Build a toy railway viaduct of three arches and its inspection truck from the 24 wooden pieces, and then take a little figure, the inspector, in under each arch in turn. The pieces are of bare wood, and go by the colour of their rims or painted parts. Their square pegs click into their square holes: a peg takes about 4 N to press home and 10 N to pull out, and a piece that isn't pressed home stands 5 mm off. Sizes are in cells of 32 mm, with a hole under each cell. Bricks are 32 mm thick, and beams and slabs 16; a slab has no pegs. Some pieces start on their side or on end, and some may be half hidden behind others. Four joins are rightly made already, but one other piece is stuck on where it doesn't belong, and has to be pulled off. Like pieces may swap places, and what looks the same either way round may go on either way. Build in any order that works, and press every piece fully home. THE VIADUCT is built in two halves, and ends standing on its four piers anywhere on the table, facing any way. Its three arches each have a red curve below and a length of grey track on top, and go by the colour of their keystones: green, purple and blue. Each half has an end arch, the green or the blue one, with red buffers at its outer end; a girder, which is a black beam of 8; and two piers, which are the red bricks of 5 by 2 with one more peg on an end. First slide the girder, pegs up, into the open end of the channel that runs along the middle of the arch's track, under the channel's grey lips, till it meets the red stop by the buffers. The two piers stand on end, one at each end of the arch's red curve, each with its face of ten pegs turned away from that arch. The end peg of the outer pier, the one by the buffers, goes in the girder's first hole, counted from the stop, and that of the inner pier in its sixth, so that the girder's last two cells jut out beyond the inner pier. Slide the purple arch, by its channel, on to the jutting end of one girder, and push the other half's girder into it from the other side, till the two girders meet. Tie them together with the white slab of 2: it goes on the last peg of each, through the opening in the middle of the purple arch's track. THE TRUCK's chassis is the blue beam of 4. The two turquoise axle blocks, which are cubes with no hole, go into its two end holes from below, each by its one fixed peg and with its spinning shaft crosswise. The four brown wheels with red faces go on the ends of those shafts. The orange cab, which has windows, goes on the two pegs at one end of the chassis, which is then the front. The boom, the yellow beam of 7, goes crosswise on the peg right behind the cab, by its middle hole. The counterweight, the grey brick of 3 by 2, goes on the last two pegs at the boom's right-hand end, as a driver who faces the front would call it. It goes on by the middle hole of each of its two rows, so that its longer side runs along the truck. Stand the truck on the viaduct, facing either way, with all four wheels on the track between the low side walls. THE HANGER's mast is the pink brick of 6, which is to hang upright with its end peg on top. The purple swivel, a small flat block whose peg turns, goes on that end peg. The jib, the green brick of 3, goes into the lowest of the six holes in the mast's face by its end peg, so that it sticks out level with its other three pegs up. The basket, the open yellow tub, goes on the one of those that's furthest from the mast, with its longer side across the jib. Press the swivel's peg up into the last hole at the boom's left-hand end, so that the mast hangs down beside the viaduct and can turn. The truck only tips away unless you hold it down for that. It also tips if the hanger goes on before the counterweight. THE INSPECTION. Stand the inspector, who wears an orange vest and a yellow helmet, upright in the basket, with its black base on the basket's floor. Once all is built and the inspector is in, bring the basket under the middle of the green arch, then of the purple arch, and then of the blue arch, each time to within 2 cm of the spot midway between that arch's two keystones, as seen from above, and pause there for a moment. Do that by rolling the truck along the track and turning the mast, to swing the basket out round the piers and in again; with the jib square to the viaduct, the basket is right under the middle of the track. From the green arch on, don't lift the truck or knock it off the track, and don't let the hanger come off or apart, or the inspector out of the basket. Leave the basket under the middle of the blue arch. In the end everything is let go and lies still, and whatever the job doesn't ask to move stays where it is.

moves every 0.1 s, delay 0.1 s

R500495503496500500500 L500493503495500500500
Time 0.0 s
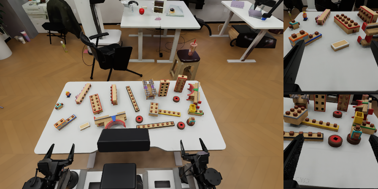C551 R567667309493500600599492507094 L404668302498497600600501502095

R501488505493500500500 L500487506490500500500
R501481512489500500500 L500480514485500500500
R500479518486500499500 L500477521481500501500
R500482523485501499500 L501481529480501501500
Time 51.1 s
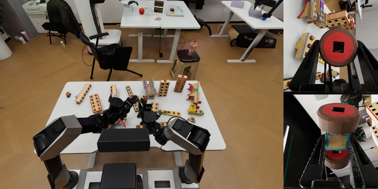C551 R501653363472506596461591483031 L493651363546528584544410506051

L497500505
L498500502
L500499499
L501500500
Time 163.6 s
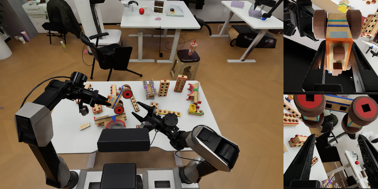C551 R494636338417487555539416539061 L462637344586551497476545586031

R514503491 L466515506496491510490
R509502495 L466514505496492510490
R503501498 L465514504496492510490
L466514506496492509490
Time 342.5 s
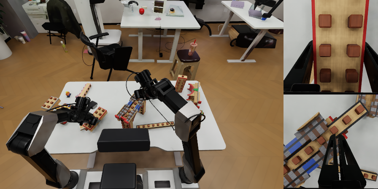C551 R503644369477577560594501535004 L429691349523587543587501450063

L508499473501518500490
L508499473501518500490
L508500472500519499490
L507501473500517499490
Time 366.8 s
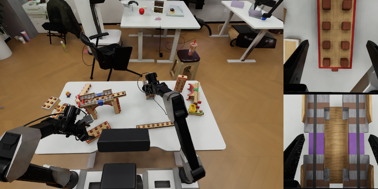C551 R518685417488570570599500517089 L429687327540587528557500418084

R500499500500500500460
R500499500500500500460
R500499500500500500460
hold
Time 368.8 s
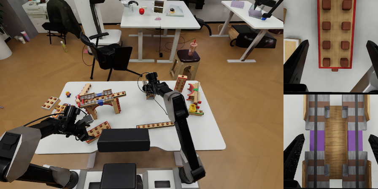C551 R518683416488570570598500517093 L429687327540587528557500418084

R500502501
R500502501
hold
hold
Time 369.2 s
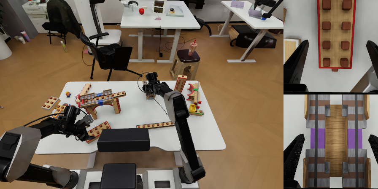C551 R518683415488570570598500518093 L429687327540587528557500418084

hold
R500502502498500500500
R499503503497500500500
R499503504496500500500
R499503503496499500500
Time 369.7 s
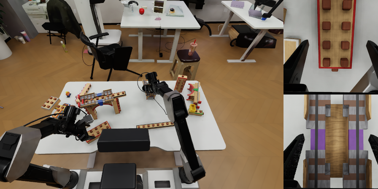C551 R518684416488573568598499518093 L429687327540587528557500418084

R500501503
R501500502
hold
hold
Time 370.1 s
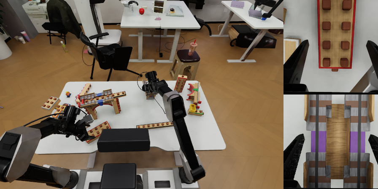C551 R517684416488574566598500518093 L429687327540587528557500418084

hold
hold
R501500500500500500460
R500500500500500500460
R500500500500501501460
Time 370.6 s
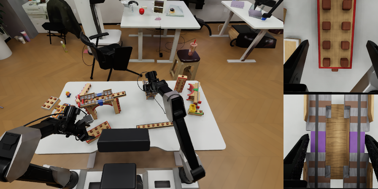C551 R518684416488574566598500518076 L429687327540587528557500418084

R500500500500500500460
R500500500500500500460
R500500500500500500460
hold
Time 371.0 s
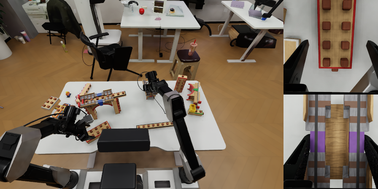C551 R518684416488574566598500518072 L429687327540587528557500418084

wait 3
R501492497 L502495498502501499500
R502484493499501501490 L505490497503502497500
R500480480496503504490 L509485496504503496500
R497475472495505506490 L510484494504503496500
R497476476497503505490 L509487495503502496500
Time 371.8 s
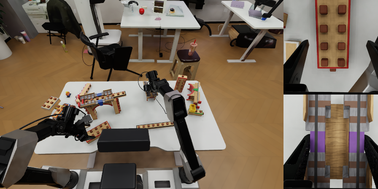C551 R519682411488578561599503514072 L431683326543585531556502417084

R493482474496503506490 L508487496503502496500
R493490467493506508490 L509486495503503496500
R493492467493505507490 L508486495503502496500
R491490467493505507490 L508486495504502496500
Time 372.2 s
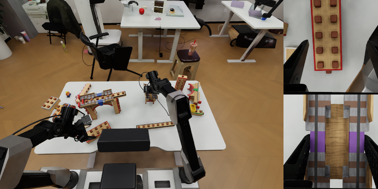C551 R518678399486583554599513506072 L434678324549581533553502416084

R491490466492507508490 L509485495504503496500
R491491469493506507490 L509486495503503496500
R487491469494505507490 L509486495503502496500
R484491467493506508490 L509485494503502496500
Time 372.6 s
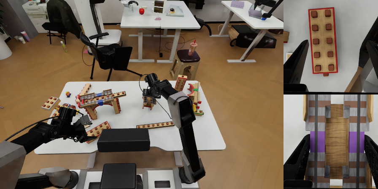C551 R515677387482588545597523494072 L437673323554577535551504414084

R485491471494505507490 L508486495504503496500
R483491473494505508490 L509486495504503496500
R480491471493507510490 L510485495504503496500
R482492475494505508490 L509486495503503496500
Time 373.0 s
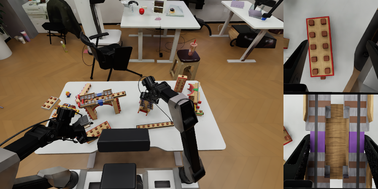C551 R510675375477590536593532480072 L440667321558572537549505413084

R482491473494504507490 L508485495503502496500
R482491470492507508490 L509484495504502496500
R485491475494505507490 L508486495504503496500
R485490474493505506490 L509485495504503496500
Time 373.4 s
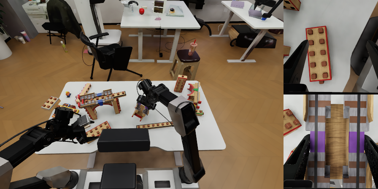C551 R503673364471592528587537468072 L443662319563568538547507412084

R485491469491508507490 L510483494504503495500
R488492476494505505490 L509486495504503496500
R490491474493506505490 L509485496504503496500
R490491469489510506490 L511483495504503495500
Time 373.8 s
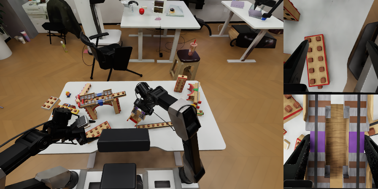C551 R499672353467592520580538454072 L446657318567563539544508411084

R493492476493506504490 L508486496504502496500
R492491475493505504490 L509485495504503496500
R492491470489510505490 L511482494504503495500
R489489466488511505490 L514479494506503494500
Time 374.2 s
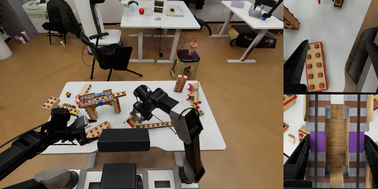C551 R497670341464593509569533435072 L450651316572556540542510410084

R487488467488511505490 L515480494506504494500
R480487474488511507490 L514488497504503496500
R475487479489510507490 L513494500503502497500
R472486487491509507490 L508498500
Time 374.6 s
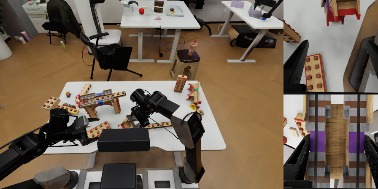C551 R492666331460591499556524420072 L455645315577549541540513409084

R474488491493507507490 L503500499
R477490495495505506490
R482492496497503505490
R485493497497503504490
